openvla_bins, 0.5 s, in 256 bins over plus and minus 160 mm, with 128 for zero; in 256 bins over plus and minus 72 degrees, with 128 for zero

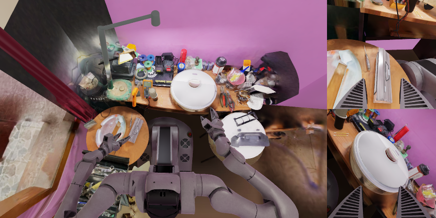R 284 29 1105, -7 -53 85, 62 -69 -38, 75. L -296 203 1282, 40 -29 87, 91 20 -35, 73. Camera 1407, -1 -36 -93

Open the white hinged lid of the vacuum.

128 111 140 135 137 100 128 139 134 172 121 133 128 153
